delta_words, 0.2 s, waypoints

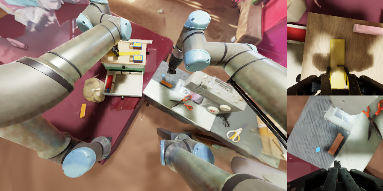R 191 494 330, 0 100 0, -5 0 -100, 0. L -197 519 516, 0 100 0, -9 0 100, 32. Camera 680, 2 95 30, 100 -2 0

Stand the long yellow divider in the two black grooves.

R right 0 tipaway 0 L right 0 tipaway 0 close 31
